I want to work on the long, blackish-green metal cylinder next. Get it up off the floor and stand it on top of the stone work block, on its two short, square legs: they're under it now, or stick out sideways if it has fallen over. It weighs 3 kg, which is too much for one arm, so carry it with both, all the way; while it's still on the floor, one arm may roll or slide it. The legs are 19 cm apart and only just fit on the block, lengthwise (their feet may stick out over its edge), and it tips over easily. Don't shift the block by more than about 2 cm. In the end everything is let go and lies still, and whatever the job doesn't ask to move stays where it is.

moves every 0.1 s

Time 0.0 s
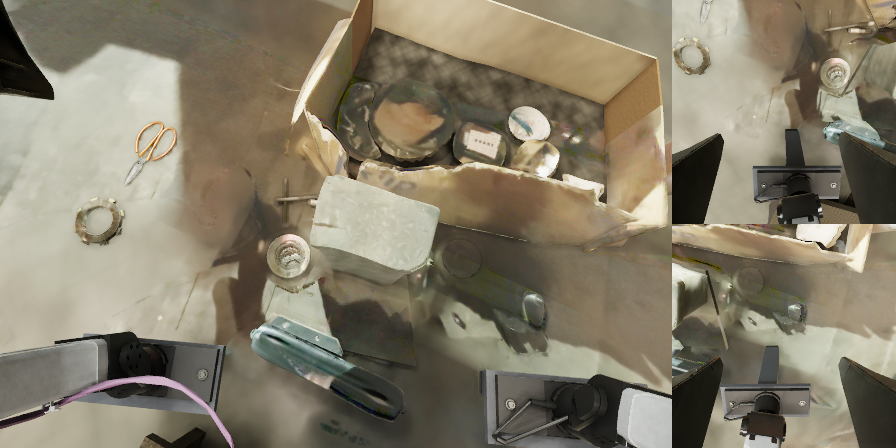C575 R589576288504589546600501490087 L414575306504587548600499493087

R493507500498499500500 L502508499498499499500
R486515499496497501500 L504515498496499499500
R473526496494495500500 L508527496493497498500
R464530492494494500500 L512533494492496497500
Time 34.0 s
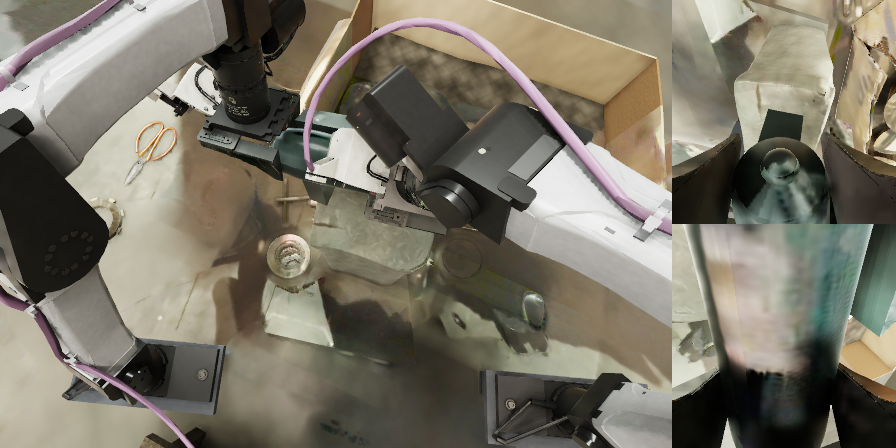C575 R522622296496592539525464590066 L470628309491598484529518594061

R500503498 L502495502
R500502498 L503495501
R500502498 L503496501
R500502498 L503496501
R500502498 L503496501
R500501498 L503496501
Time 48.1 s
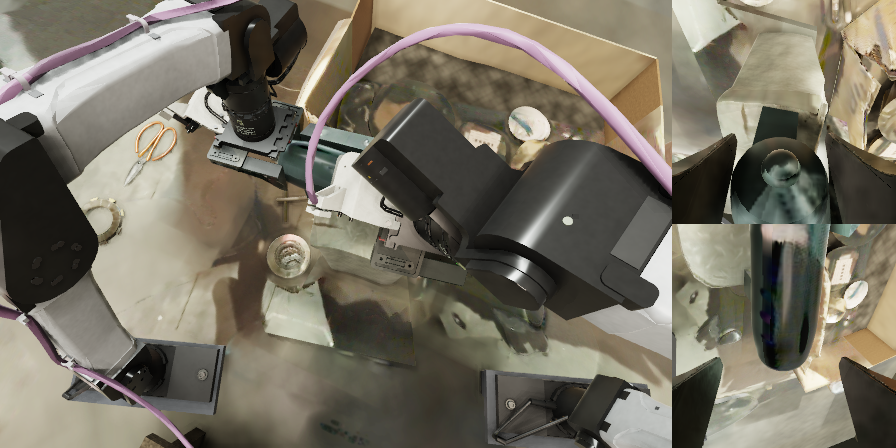C575 R524610282494591540527463589088 L470637310493599489529512595071

L499499502500500500521
L499499502500500500513
L498495503501500500508
L497491504502500500500
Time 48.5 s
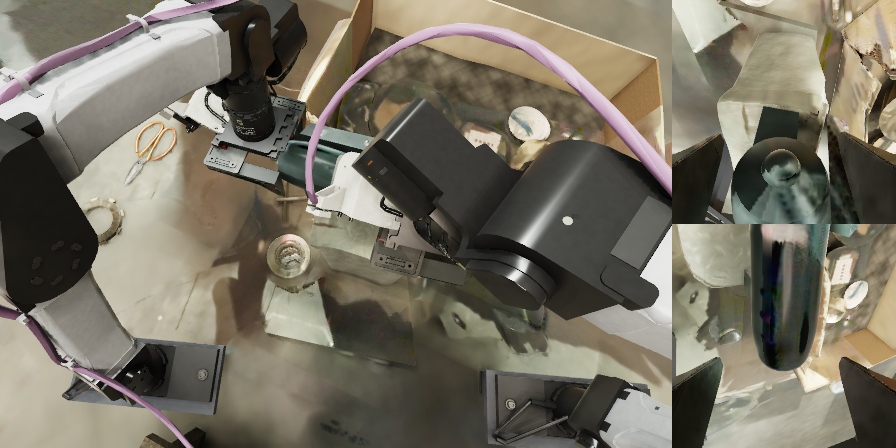C575 R524610282494591540527463589088 L470637310493599489530512595087

L495482506504500499500
L492474508506500498500
L489463511509500497500
L487456512511500497500
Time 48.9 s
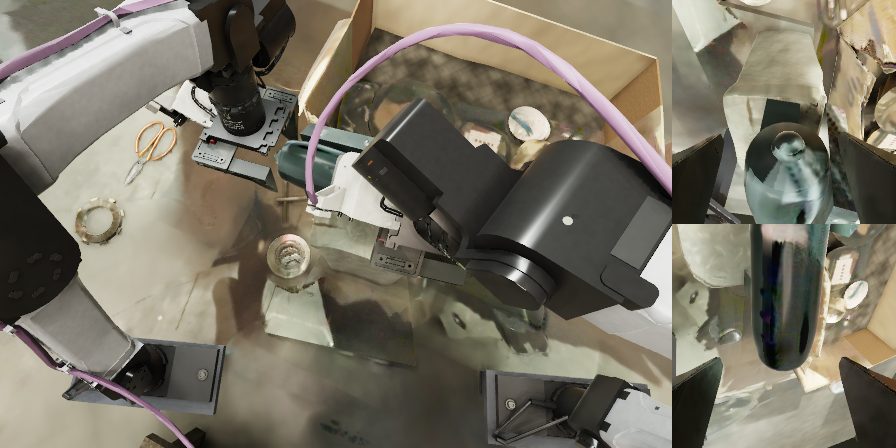C575 R524610282494591540527463589088 L468630310495600493530508595087

L486454511511500497500
L485455509511500498500
L487463508509500498500
L489470506508500499500
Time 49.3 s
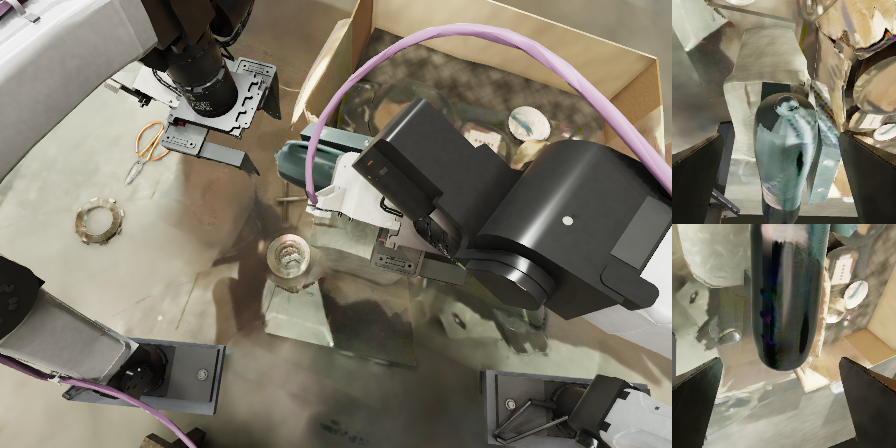C575 R524610282494591540527463589088 L464618311499600502531498595087

L492482506505500500500
L495489505504500500500
L496494505
L497494505
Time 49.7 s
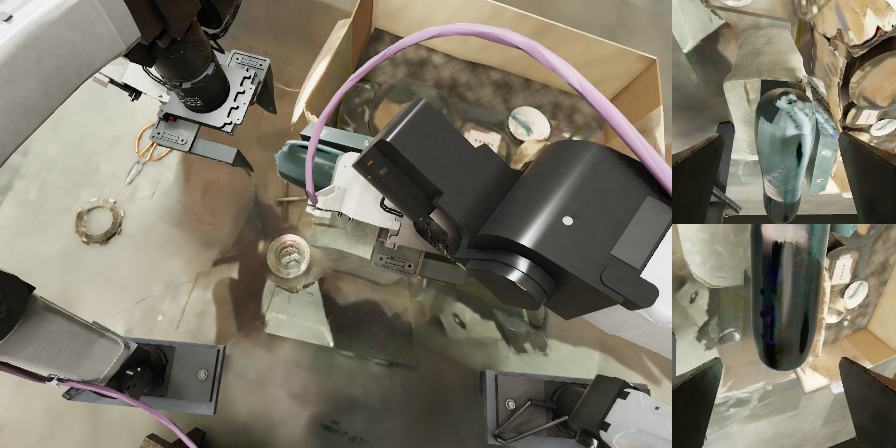C575 R524610282494591540527463589088 L464615311499600504532496595087

L496495504
L496495504
L497495504
L499496503
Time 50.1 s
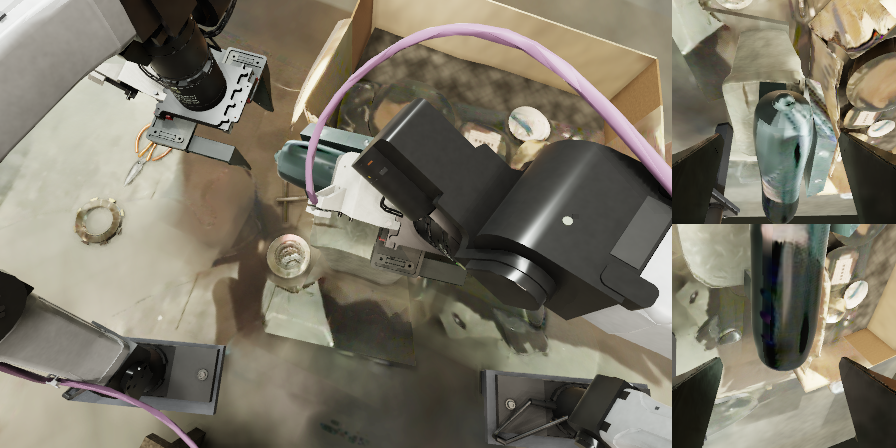C575 R524610282494591540527463589088 L463615312499600505531495595087

L500497502
L500498501
hold
hold
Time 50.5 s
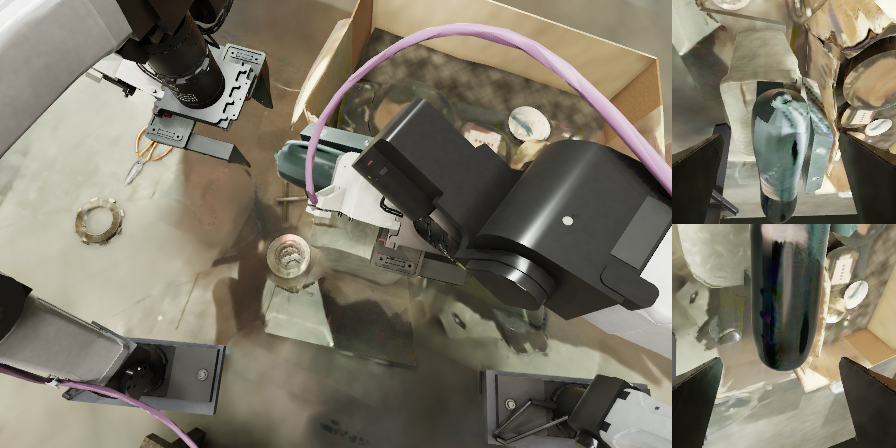C575 R524610282494591540527463589088 L463614313499600507531494595087

hold
hold
hold
hold
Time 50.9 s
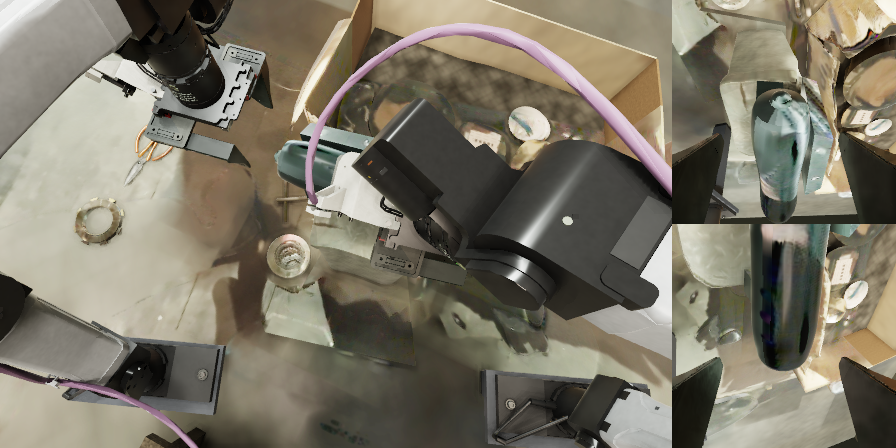C575 R524610282494591540527463589088 L463614313499600507531494595087

hold
hold
hold
hold
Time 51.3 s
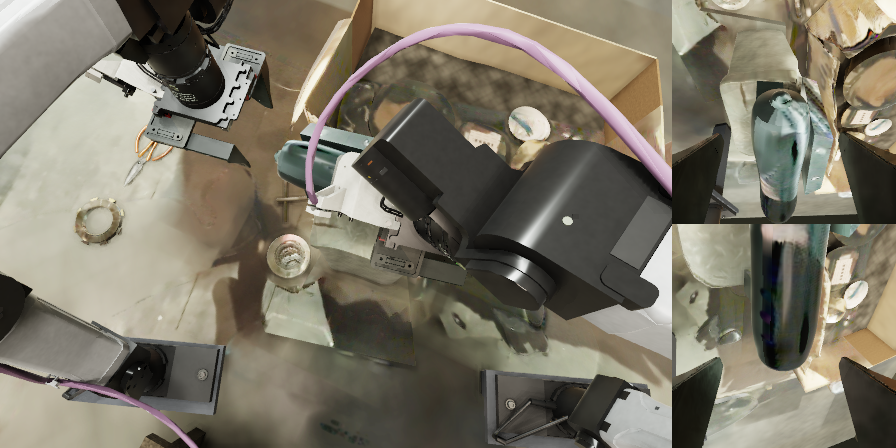C575 R524610282494591540527463589088 L463614313499600507531494595087

hold
hold
hold
hold
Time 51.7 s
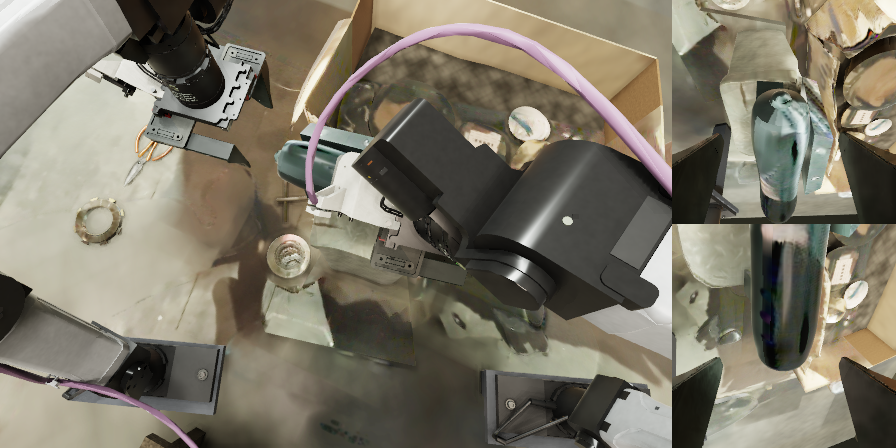C575 R524610282494591540527463589088 L463614313499600507531494595087

done
